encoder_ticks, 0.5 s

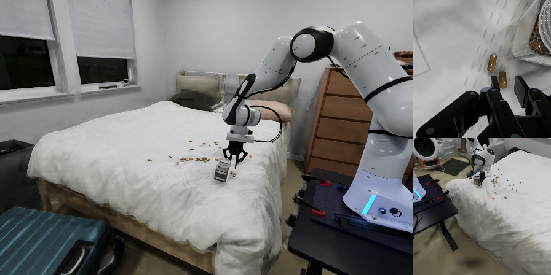R joints -1 41 -12 -113 35 143 22, 555 -104 51, -4 23 -97, 91 41 6, 25. Camera 172 800 564, 49 -80 -35, -84 -53 4
2034,2511,1906,759,2452,3677,2298,25

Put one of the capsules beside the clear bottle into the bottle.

2038,2523,1901,769,2446,3678,2316,25
